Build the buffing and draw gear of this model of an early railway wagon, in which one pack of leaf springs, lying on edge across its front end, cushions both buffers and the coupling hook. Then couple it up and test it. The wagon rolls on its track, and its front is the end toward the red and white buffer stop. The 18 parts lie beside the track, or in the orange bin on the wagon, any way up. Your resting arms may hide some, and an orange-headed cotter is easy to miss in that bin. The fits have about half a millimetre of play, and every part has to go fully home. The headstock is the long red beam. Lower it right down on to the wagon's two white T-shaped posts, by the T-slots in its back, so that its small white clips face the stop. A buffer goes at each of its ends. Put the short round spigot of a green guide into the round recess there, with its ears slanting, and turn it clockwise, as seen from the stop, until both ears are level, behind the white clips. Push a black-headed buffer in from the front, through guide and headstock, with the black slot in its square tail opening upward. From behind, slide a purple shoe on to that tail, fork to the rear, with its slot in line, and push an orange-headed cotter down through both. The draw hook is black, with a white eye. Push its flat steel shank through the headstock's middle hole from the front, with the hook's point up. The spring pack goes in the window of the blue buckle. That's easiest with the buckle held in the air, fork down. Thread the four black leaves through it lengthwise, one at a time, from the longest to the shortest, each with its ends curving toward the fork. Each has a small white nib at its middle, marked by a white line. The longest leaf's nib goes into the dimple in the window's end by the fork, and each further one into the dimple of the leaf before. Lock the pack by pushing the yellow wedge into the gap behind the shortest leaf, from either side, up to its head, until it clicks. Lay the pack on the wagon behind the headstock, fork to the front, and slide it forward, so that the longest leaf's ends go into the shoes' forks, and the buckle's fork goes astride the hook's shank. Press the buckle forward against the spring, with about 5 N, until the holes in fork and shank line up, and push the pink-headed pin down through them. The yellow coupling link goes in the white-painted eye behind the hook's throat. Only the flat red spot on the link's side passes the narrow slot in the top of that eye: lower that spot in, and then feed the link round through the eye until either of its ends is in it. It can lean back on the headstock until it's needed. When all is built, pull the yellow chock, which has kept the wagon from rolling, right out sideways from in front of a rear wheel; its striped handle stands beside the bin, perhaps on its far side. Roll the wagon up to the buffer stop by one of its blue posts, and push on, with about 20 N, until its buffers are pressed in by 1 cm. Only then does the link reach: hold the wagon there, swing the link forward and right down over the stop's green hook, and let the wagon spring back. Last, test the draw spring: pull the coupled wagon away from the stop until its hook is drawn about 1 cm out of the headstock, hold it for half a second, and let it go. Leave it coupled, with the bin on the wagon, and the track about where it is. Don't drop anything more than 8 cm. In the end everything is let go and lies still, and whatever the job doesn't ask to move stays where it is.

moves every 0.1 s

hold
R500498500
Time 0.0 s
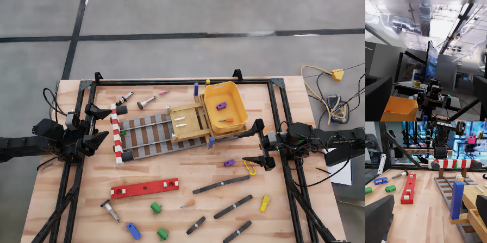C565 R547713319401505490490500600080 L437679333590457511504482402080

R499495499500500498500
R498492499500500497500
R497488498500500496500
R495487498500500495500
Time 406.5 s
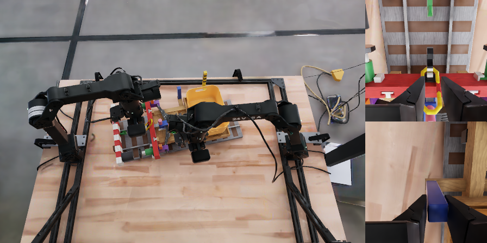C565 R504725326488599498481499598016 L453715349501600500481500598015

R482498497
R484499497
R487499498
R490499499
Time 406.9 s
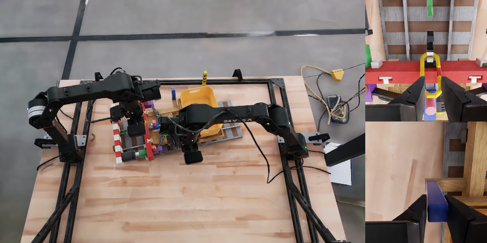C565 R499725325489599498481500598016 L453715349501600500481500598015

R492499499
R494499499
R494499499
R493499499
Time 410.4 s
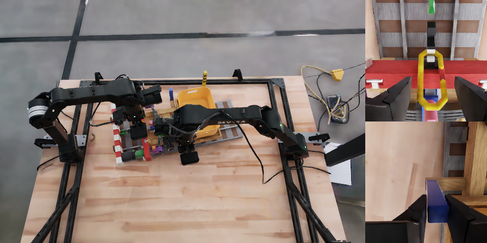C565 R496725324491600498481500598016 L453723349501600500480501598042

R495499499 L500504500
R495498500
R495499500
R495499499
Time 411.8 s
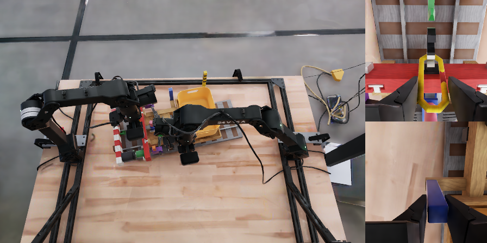C565 R496725324491600498481500598016 L451723349506600501480500598029

R495499500 L487499498501500497500
R495499500 L489500498
R496499500 L490502497500500497500
R495499500 L488503497501501496500
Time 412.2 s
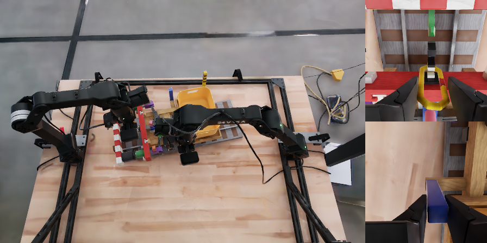C565 R496725324491600498481500598016 L446722348511599502480500598029

R495499500 L489503498501500497500
R495499500 L491504499501500498500
R495499500 L490506498501500497500
R495499500 L490506498
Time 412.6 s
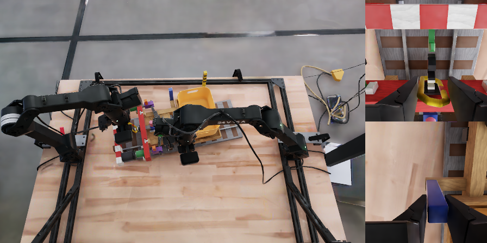C565 R496725324491600498481500598016 L442724347515599503480500598029

R495499500 L492507499500500497500
R496499500 L494507498
R496499500 L494507498501500497500
R495499500 L495506499
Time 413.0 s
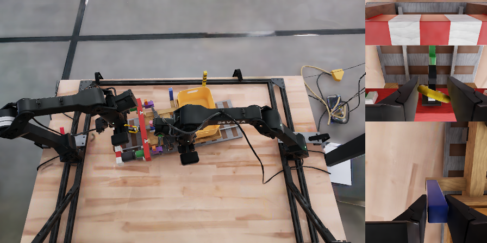C565 R496725324491600498481500598016 L439727346518598503481500598028

R496499500 L496506500501500498500
R495499500 L497506500
R495499500 L497506500500500498500
R496499500 L498505499
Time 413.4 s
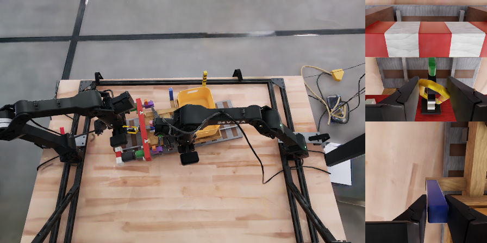C565 R496725324491600498481500598016 L438729346521598504480500598027

R495499499 L499504499500500498500
R495499500 L499504500
R496499500 L498503500
R495498500 L499503500501500499500
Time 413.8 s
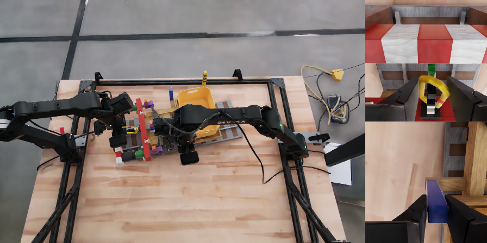C565 R496725324491600498481500598016 L438730346523597504480500598027

R495499500 L500504500501501498500
R495499499 L499504500
R496499500 L499505499500500499500
R496499500 L500504499500500498500
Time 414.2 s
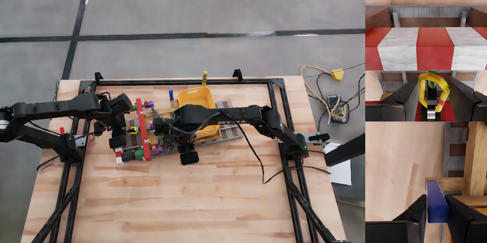C565 R496725324491600498481500598016 L437732346524597505481500598027

R496499500 L499505500
R495498500 L499504500500500498500
R496499500 L500503500
R496499500
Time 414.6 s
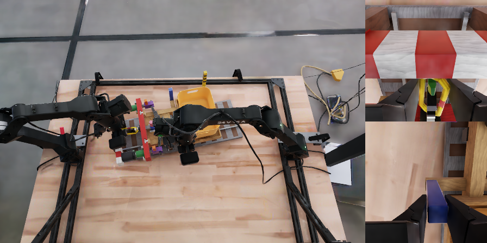C565 R496725324491600498481500598016 L437733346526596505480500598027

R495499500
R496499500
R496499500
R495499500
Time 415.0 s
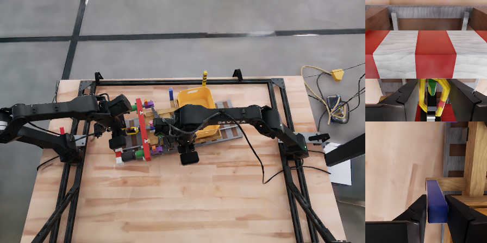C565 R496725324491600498481500598016 L437733346526596505480500598027

R495499500
R496499500
R495499500
R496499500
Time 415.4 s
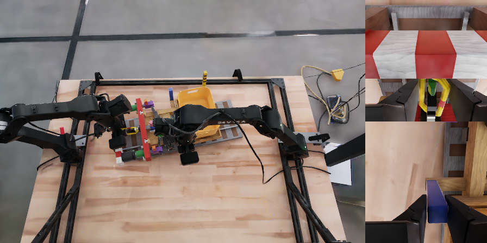C565 R496725324491600498481500598016 L437733346526596505480500598027

R496499500
R496499500
R495499500
R495499500
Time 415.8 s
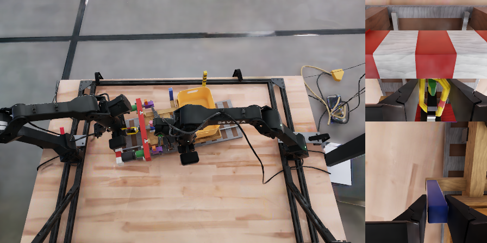C565 R496725324491600498481500598016 L437733346526596505481500598027

R496498500 L500500499500500500514
R496498500 L499500500500500500514
R495499500 L500500500500500500509
R496499500
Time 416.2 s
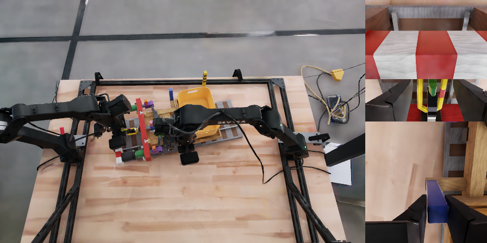C565 R496725324491600498481500598016 L437733346527596505481500598040

R496499500
R495499500
R495499500
R495498499 L498495500
R496499500 L497489499
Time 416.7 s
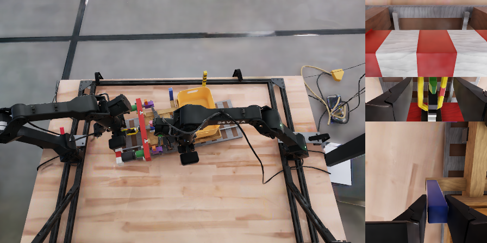C565 R496725324491600498481500598016 L437732346526596505481500598040

R495499500 L496485499
R496499500 L497489499
R496498500 L497489500
R496499500 L497487500
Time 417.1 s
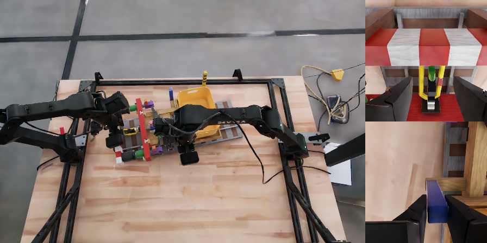C565 R496725324491600498481500598016 L436727346526596505481500598040

R496499499 L497485499
R495499500 L498489499
R495499500 L498489499
R496498500 L498487499
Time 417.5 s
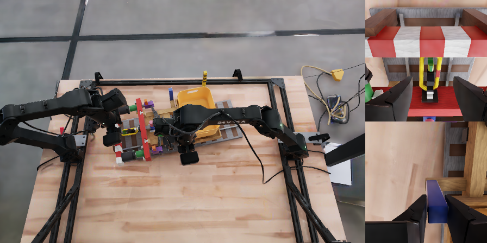C565 R496725324491600498481500598016 L435722345526596505481500598040

R496498500 L498485499
R496499500 L498489500
R496499500 L499495500
R496499500
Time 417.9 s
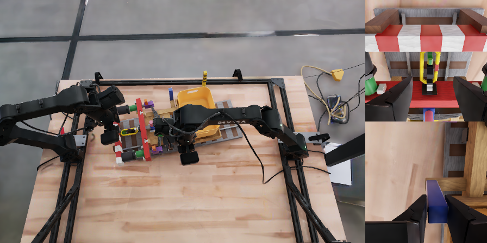C565 R496725324491600498481500598016 L434719345526596505481500598040

R495499500
R495499500
R496498500
R496498500
R496499500
R496499500
R495499500
R495499500
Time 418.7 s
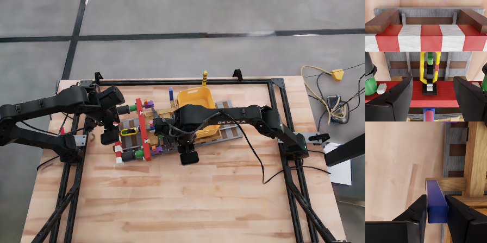C565 R496725324491600498481500598016 L434719345527596505481500598040

R496498500
R496498500
R495499500
R499499501
R502499501
R503500501
